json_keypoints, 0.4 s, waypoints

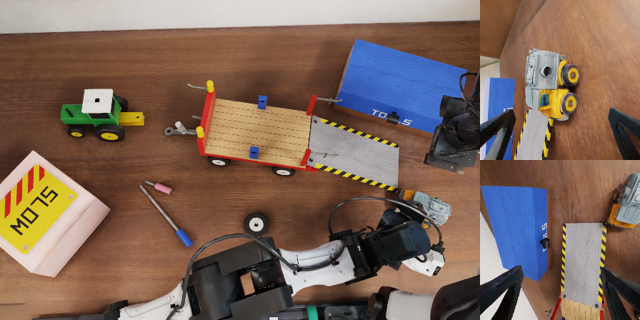R 318 -361 217, 34 -12 -93, -88 30 -36, 80. L 186 -335 64, 42 -70 -58, -63 23 -74, 97. Camera 23 28 898, 36 -2 -93, -4 -100 0
{"right": {"points": [277.3, -346.9, 329.1, 362.4, -376.2, 235.3, 274.1, -346.5, 199.2]}, "left": {"points": [134.9, -251.5, 133.3, 148.6, -321.6, 20.5, 222.9, -348.4, 107.1]}}

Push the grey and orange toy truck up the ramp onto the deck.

{"right": {"points": [248.0, -360.7, 297.1, 315.7, -387.6, 189.5, 226.4, -348.5, 169.5]}, "left": {"points": [139.7, -216.1, 142.5, 155.6, -292.1, 35.1, 233.3, -305.9, 115.5]}}
